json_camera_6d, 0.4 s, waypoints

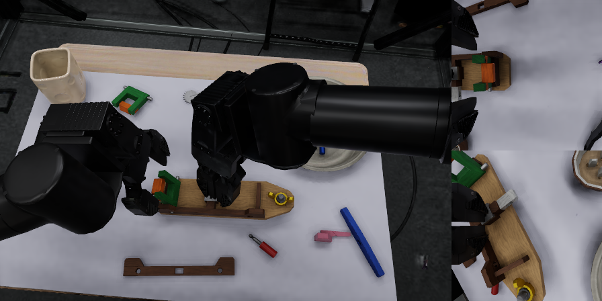R -16 86 699, -5 64 77, 82 47 -34, 5. L -122 62 686, 25 39 88, 12 -92 38, 69. Camera 759, 0 -41 -91
{"right": {"position": [-0.016, 0.086, 0.699], "rotation": [0.577, -0.611, 0.542, 0.815, 0.471, -0.336], "gripper": 0.005}, "left": {"position": [-0.122, 0.062, 0.686], "rotation": [-0.960, -0.011, 0.281, 0.121, -0.919, 0.376], "gripper": 0.069}}

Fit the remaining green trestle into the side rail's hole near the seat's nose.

{"right": {"position": [-0.013, 0.089, 0.704], "rotation": [0.580, -0.612, 0.538, 0.813, 0.470, -0.342], "gripper": 0.005}, "left": {"position": [-0.133, 0.039, 0.691], "rotation": [-0.927, -0.192, 0.322, 0.296, -0.902, 0.314], "gripper": 0.070}}
